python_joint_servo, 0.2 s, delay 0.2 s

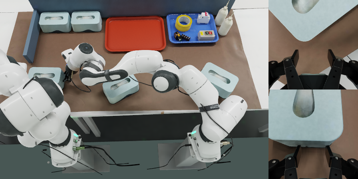R joints 42 69 40 -54 -30 144 -17, 351 422 31, 0 55 -83, 100 -1 -1, 52. L joints 42 -30 -8 -162 -6 131 84, 259 631 81, -4 0 -100, -65 -76 2, 66. Camera -292 11 1175, 43 -1 -90, -2 -100 0
right.servo_j([0.739, 1.197, 0.706, -0.941, -0.528, 2.507, -0.298])
right.gripper.move(0.052)
left.servo_j([0.732, -0.528, -0.144, -2.823, -0.102, 2.287, 1.461])
left.gripper.move(0.066)

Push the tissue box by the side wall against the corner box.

right.servo_j([0.715, 1.149, 0.722, -1.034, -0.540, 2.567, -0.288])
left.servo_j([0.724, -0.651, -0.288, -2.955, -0.198, 2.294, 1.016])
left.gripper.move(0.076)
